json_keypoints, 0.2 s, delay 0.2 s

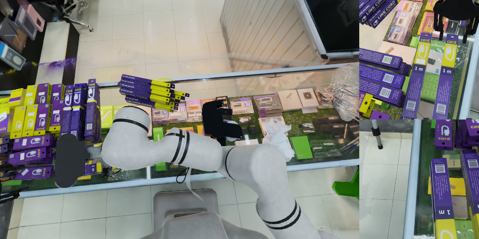R 258 254 110, -4 47 -88, 100 9 0, 45. L 230 437 191, 25 -36 -90, -95 -29 -14, 50. Camera 195 27 660, 32 -3 -95, -9 -100 0
{"right": {"points": [262.1, 197.7, 216.4, 225.3, 250.9, 110.3, 290.0, 256.7, 110.6]}, "left": {"points": [200.4, 479.3, 299.1, 196.9, 426.6, 185.9, 262.9, 446.6, 196.0]}}

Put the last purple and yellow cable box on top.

{"right": {"points": [262.0, 163.9, 256.5, 224.9, 217.3, 150.4, 290.5, 223.1, 150.8]}, "left": {"points": [200.4, 479.2, 298.9, 196.7, 426.3, 185.7, 263.1, 446.5, 195.8]}}
